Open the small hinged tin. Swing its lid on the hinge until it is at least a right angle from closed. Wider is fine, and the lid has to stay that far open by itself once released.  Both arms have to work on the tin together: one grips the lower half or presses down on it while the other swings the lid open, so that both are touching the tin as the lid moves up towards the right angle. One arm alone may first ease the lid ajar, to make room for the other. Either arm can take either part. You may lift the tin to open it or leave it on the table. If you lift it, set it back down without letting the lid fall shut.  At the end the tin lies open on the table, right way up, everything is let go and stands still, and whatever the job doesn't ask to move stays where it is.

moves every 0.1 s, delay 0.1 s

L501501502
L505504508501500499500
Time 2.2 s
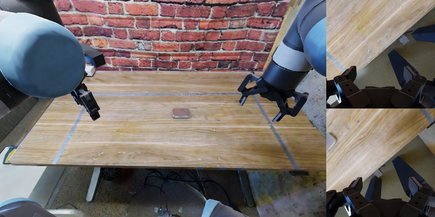C546 R571590328498600501573502432085 L446588330501600502572501431085

L511508516502500498500
L518514524503501497500
L524519531504501497500
L529524537504501496500
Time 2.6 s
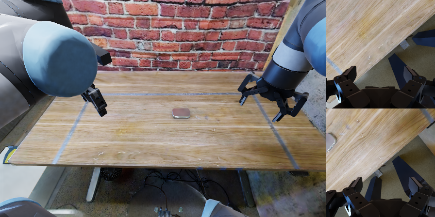C546 R571590328498600501573502432085 L452592338504600506572501430085

L533528540505501495500
L536533542505501494500
L539537543506501494500
L541540543506501494500
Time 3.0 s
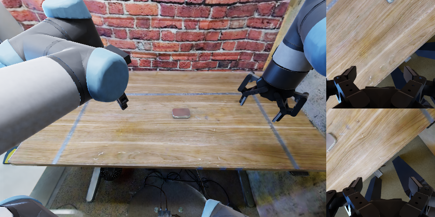C546 R571590328498600501573502432085 L466603356512598514571501429085

L542542540507502493500
L542544537507502493500
L541545533507502492500
L540546529506502493500
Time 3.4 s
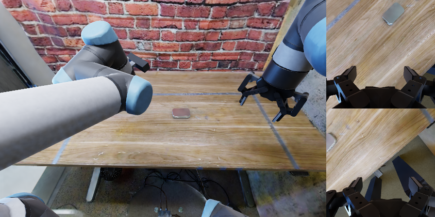C546 R571590328498600501573502432085 L480616369521595523570502428085

L538545524506502492500
L536544519506503493500
L533542514506503492500
L529540510506503493500
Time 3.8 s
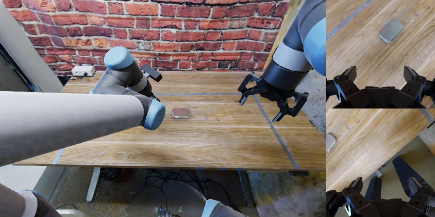C546 R571590328498600501573502432085 L495632378532589531567501426085

L526537506505502493500
L522533502504502494500
L519529500503502495500
L515524498503502496500
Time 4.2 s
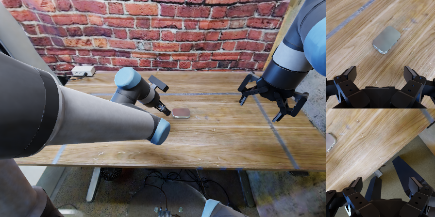C546 R571590328498600501573502432085 L502642380540585535565501424085

L511520497503501496500
L508516496502501497500
L504511497
L502507497
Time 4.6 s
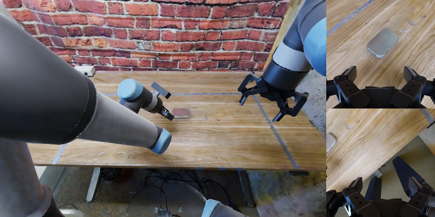C546 R571590328498600501573502432085 L506647380543582538565501424085

L500504497
L500503497
L499503498
L499503498
L499502498
L499502498
L499502498
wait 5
R500501502
R500503509500502500500
R499506518500505500500
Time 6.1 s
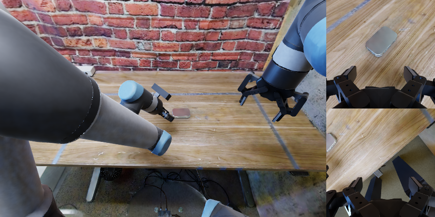C546 R571590329498600501573502431085 L506648379543582537564501424085

R498509529500508500500
R496513538500511500500
R493518547499513500500
R489523552499514500500
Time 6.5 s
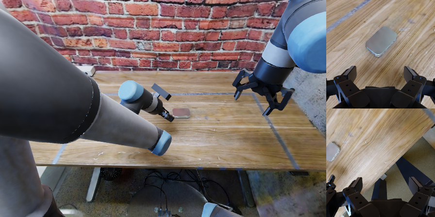C546 R570595341498600500563501422085 L506648379543582537564501424085

R485529557500515499500
R480535559500517499500
R473542561500518499500
R467548560499518500500
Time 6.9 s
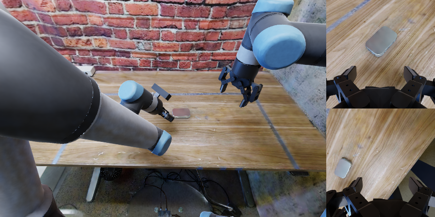C546 R563608362499600500546500411085 L506648379543582537564501424085

R463553557500518500500
R459556553500518500500
R456559547500517499500
R454560541500516499500
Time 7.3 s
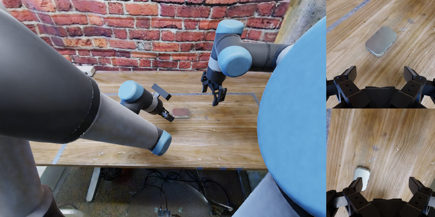C546 R549628381499600500525500403085 L506648379543582537564501424085

R455559533500515499500
R457555527500514500500
R462549520500512500500
R468541515500510500500
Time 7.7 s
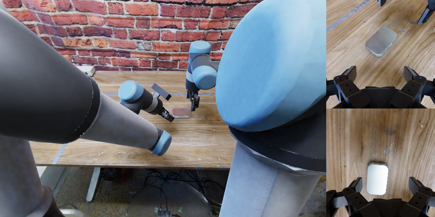C546 R532650392500600499505499400085 L506648379543582537564501424085

R475531510500507500500
R484519506500505500500
R493508503
R498502501
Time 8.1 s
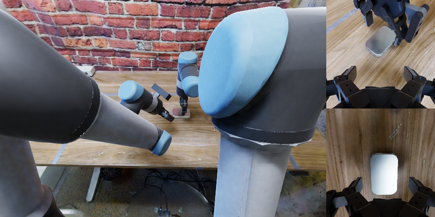C546 R527657394500600499499499400085 L506648379543582537564501424085

hold
hold
hold
R503505501 L502502502500500500479
R507509501 L503504503500500500479
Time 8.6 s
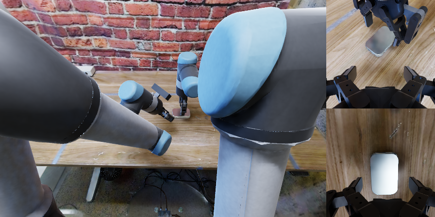C546 R527658394500600500499500400085 L506648379543582537564501424077

R510513501 L503505504500499500480
R508511500 L502503504500499500494
R506512500 L504504505500499500486
R504513500500501500500 L505505506501500500486
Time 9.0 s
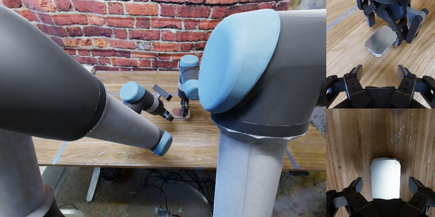C546 R530661395500600500499500400085 L507650380543582537565500424057

R503511500 L504505505501500500486
R502508499 L503504506501500500485
R501505499 L504505506500499499485
R501504499500501500485 L505505507500499499473
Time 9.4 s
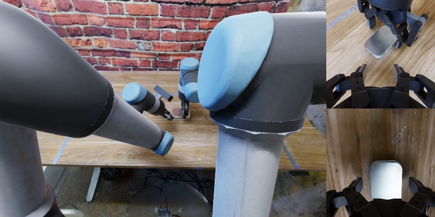C546 R530664395500600500499500400085 L508652381543582537565501424036

R501502500500501500485 L505505506500499500485
R501501499500500500461 L504504506501499500473
R501500499499500500475 L504504505501499500485
R501499500500500500476 L503503505501500500480
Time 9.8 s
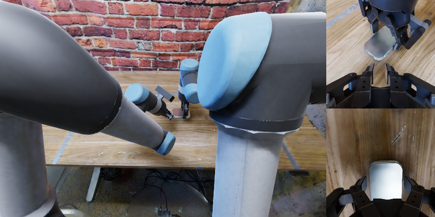C546 R530664394500600500499500400060 L509654383543582538566500425008

R501498500500500500485 L503503504500500500492
R501497500494500500485 L502502504500500500494
R501495500489500500485 L502502503
R501494502486500500490 L501501503
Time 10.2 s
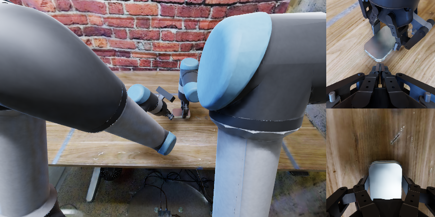C546 R530663394500600493499493400060 L510655383542582537566500425001

R501496502491500500490 L501501503
R501496502491501500490 L501500503
R501496501491501500490 L501500503
R501496502490500500490 L500500502
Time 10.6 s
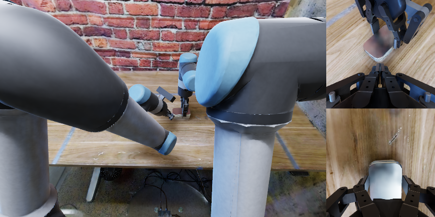C546 R530662395500598480498480402060 L510656383542583537566500425001

R501497502491500501490 L500500503
R501498502492500501490 L501499503
R501498502491501500490 L501499503
R501498501490500500490 L500499502
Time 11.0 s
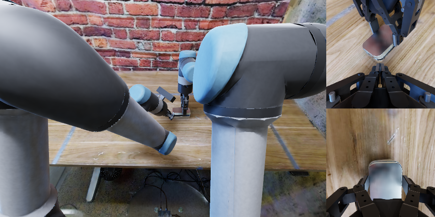C546 R530661395499595470499470405060 L510656384542582537566500425001

R501498502490500500490 L500500502
R501498502490500501490 L500500502
R501498502492500500490 L500500502
R501498502491500500490 L500499502
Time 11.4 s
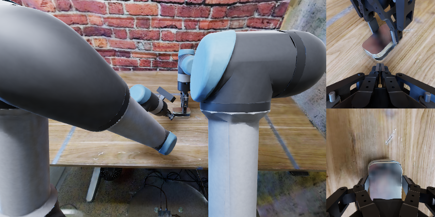C546 R530660395499591458499458409060 L510656384542583537566500425001

R501499502491500500490 L500499502
R501499503490500500490 L500500502
R501499502490500501490
R501498502491500500490
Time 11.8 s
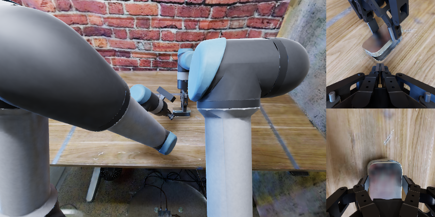C546 R530659396499585447499447415060 L511656384542582538566500425001

R500500501495500500490
hold
hold
hold
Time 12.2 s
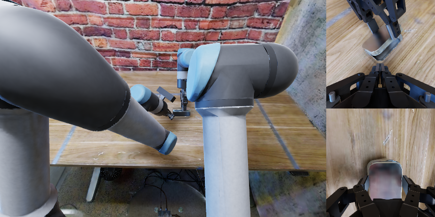C546 R530659396499583444499444417060 L511656384542582538566500425001

hold
R500499500500500500525 L502502502
R500499500500500500525 L504504504
R500499500500500500525 L506505505
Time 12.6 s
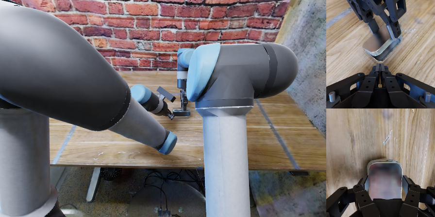C546 R530659396499583444499444417076 L511657385542582538566500425001

R500500500500500500515 L505504503
R500500501505501502500 L505504503
R500500501509501502500 L505504502
R500500501511501503500 L505504503
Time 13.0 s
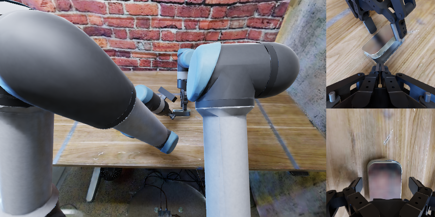C546 R530660396498585448499448415085 L512658387542582538566501425001

R501499502510501502500 L505503502
R501499501507500502500 L503502501
R501498501508500502500 L503502501
R501498501509500502500 L503502501
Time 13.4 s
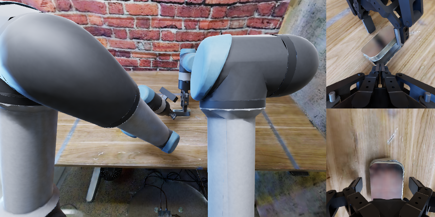C546 R530660397496590457500457410085 L513659387542582538566501425001

R501498501510501502500 L503503501
R501498502509501502500 L503503500
R501499501507501502500 L502502500
R501499501509501502500 L502502500
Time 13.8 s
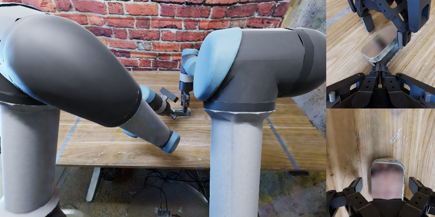C546 R530661397493595468500468405085 L514660388542582538566501425001

R501499501511501503500 L502502500
R500498502513501503500 L502503500
R500498502511501503500 L502502500
R501498502512501503500 L502502500
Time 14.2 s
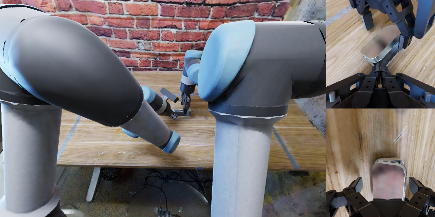C546 R530661398489598482500482402085 L514661388542582538566501425001

R501498502515501503500 L502502500
R501498501515501503500 L502503500
R501498502516501503500 L501504499
R501499502517501504500 L501504498
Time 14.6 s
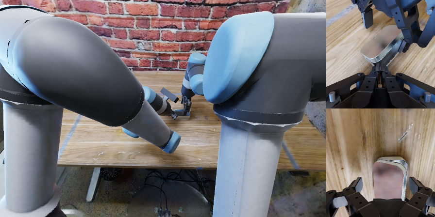C546 R530661398486599498499498400085 L515661389543582538566501425001

R501499502514501504500 L500505498
R501498501507501502500 L500505497
R501497501 L500506497
R501497500 L499506497
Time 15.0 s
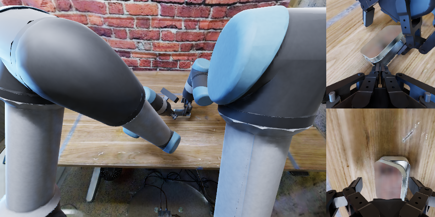C546 R530662399483598510498510400085 L515661389543581539566501425001

R501497500 L499506497
R501498500 L499506496
L499506496
L499506496
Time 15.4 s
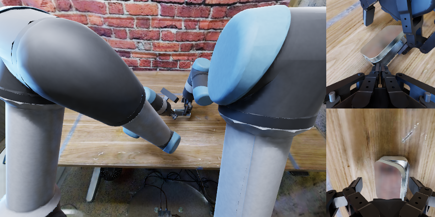C546 R530661399483598510498510401085 L515661389543581539566501425001

L499506496
L499506496
L499506496
R501500505 L499506496
R503501510 L499506496
R502497512 L499506496
R501493511 L499506496
R500489510 L499506496
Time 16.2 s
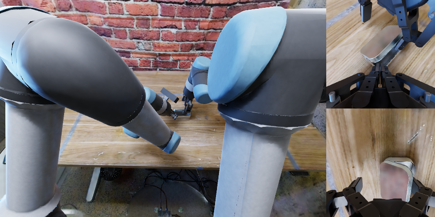C546 R531660402483598510498510401085 L515661389543581539566501425001

R500489512 L499506496
R500491510 L499506496
R500492511 L499506496
R500493512 L499506496
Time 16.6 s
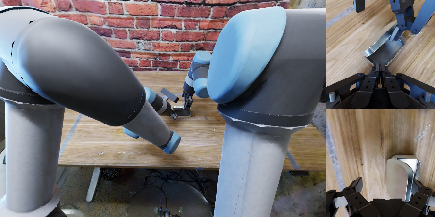C546 R531656406483598510498510401085 L515661389543581539566501425001

R500493514 L499506496
R500496514 L499506496
R500497515 L499506496
R500498515 L499506496
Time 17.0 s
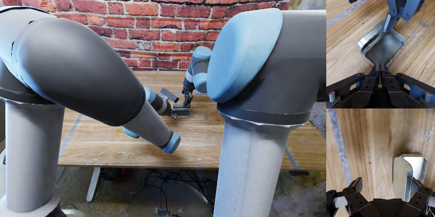C546 R531653411483598511498511401085 L515661389543581539566501425001

R500500516 L499506496
R500503516 L499506496
R499504516 L499506496
R499506515 L499506496
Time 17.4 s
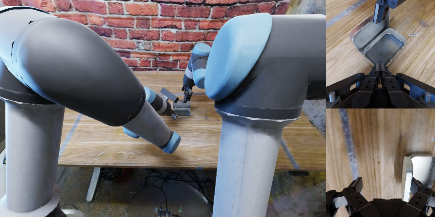C546 R531653416483598511498511401085 L515661389543581539566501425001

R499507514 L499506496
R499503508 L499499496
R499497500 L499493496
R501485495 L497483494499500501540
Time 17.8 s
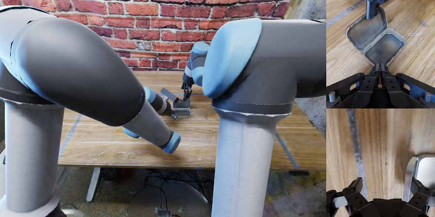C546 R531653419483598511498510401085 L515659389543582538566501425001

R503476494 L495476493499500500540
R510465495 L488467487500500500540
R515459496 L484462484500500500540
R519461498 L481465481500500500540
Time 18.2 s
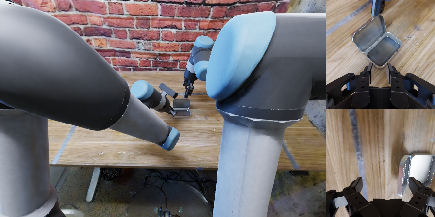C546 R534643417483598510498510401085 L511649385543582538566501425037

R519467499 L483470483500500500540
R512482500 L489484489500500500536
R505491501 L495493495500500500525
R500498501 L499500499499500500513
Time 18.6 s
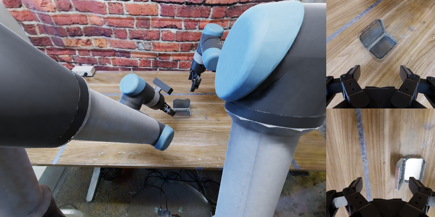C546 R539635417483598510498510401085 L507642381543582539566501425083

hold
hold
hold
hold
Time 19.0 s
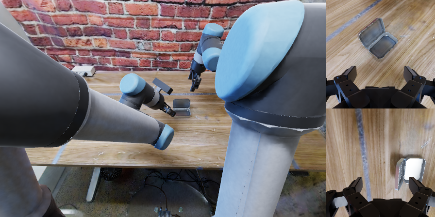C546 R539634417483598510498510401085 L507642381542582538566500425085

hold
hold
hold
hold
